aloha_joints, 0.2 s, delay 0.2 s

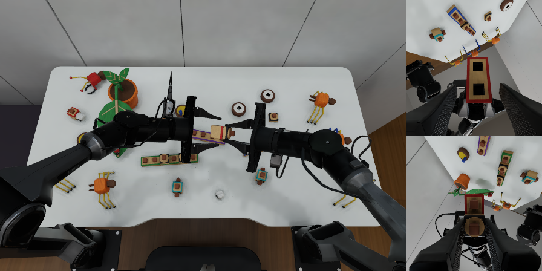R joints 15 70 -38 75 41 50, 251 -80 249, 37 79 -48, -88 14 -45, 30. L joints -33 94 -54 -87 42 -37, 260 -39 240, 8 -91 -40, 89 -11 44, 62. Camera -1 -1 854, 38 -1 -93, -2 -100 1
[-0.574, 1.638, -0.941, -1.521, 0.733, -0.647, 0.63, 0.265, 1.228, -0.670, 1.303, 0.711, 0.870, 0.30]

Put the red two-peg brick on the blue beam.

[-0.574, 1.629, -0.952, -1.491, 0.727, -0.673, 0.62, 0.265, 1.228, -0.670, 1.303, 0.711, 0.870, 0.00]
